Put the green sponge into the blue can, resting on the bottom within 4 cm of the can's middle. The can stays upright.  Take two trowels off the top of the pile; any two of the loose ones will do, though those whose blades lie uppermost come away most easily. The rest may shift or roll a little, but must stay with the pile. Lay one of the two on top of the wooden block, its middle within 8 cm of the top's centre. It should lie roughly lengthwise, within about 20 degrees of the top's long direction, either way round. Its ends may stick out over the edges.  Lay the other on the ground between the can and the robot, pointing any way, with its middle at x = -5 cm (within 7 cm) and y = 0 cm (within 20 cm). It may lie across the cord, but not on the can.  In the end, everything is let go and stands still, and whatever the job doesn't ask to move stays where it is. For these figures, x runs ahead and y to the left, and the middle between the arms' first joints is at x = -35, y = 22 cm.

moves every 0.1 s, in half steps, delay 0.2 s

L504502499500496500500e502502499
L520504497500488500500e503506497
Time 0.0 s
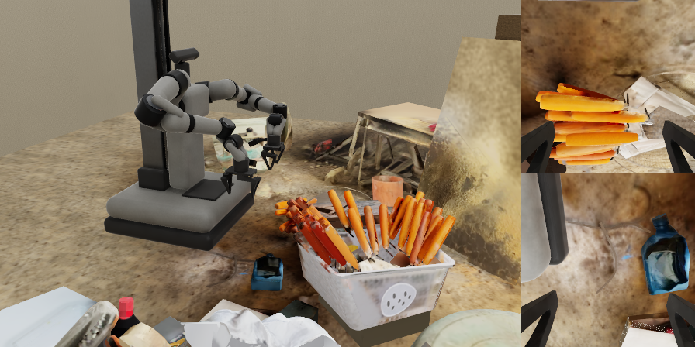C519 R478660649499600501594501466089e409573615 L510660731499600499533501594089e476598809

L537510490498474501500e505514492
L558514485496462501500e510520486
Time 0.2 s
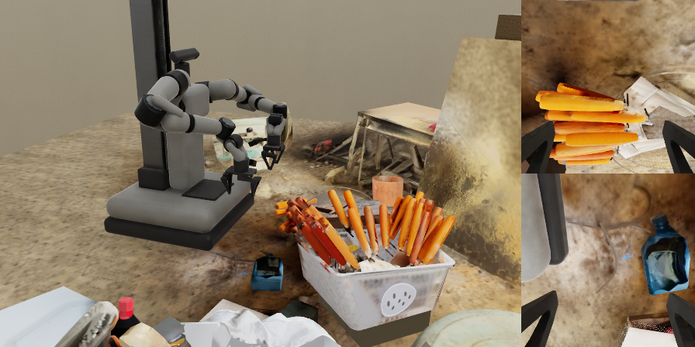C519 R478660649499600501594501466090e409573615 L510660731499600499532502595089e477598809

L571520484494452502500e512526481
L581526483494444502500e514528475
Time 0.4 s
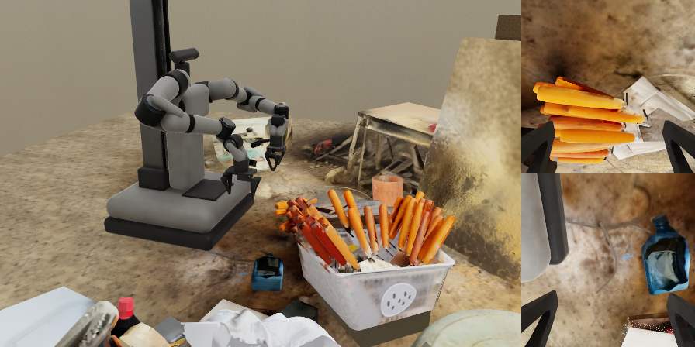C519 R478660649499600501594501466090e409573615 L514661730497600497522503598089e477600808

L587532481495440504500e519530470
L587536481498438505500e522530462
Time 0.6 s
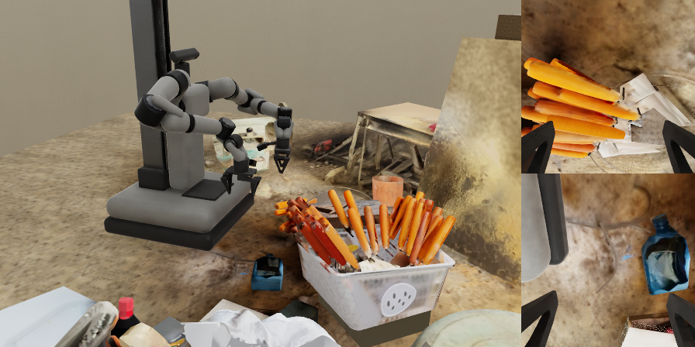C519 R478660649499600501594501466090e409573615 L521664728497600496503505600089e479602806

L587538482500436504500e525530459
L581542483500436504500e526526454
